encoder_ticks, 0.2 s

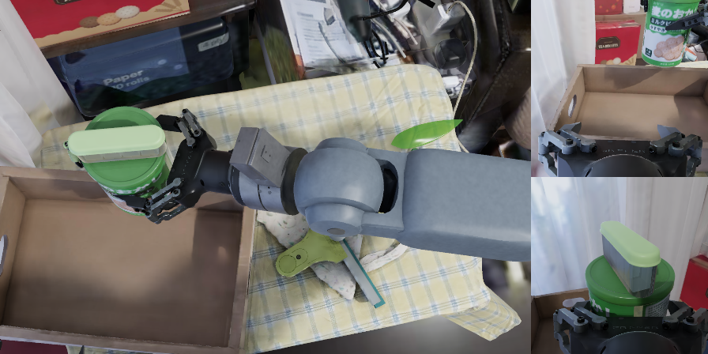R joints -2 58 -47 106 66 -28 11, 496 174 216, 43 78 -45, 87 -49 -1, 98. L joints 108 -80 -73 -135 -14 34 44, 304 328 143, 79 -22 -58, -27 -96 1, 103. Camera 172 68 1098, 29 -6 -96, -22 -98 0
2020,2712,1518,3252,2800,1729,2175,98,3282,1142,1220,509,1884,2439,2544,103

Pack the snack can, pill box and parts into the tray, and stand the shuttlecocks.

2050,2742,1482,3232,2800,1746,2157,83,3282,1142,1220,509,1884,2439,2544,103
